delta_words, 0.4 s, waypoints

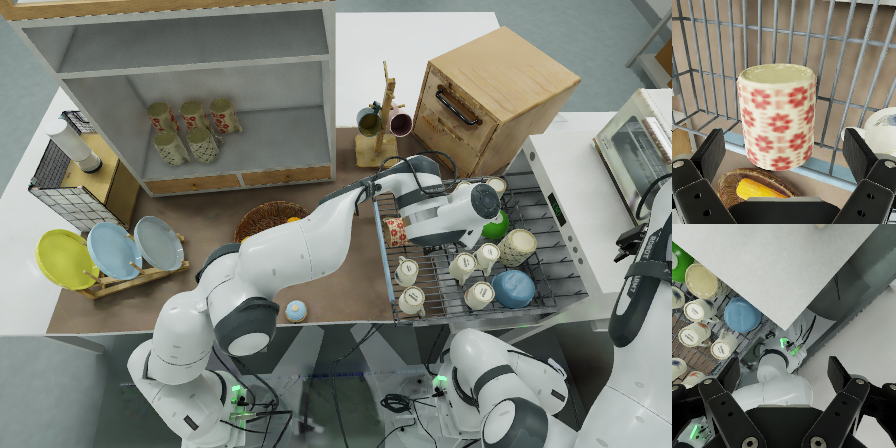R 591 659 254, 0 100 -1, 72 -1 -70, 88. L 221 876 470, -17 93 33, 17 36 -92, 88. Camera 1090, 0 87 49, 100 0 0

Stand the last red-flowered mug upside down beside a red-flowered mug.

R right 0 open 1 L left 12 down 69 away 34 tipaway 2 ccw 1
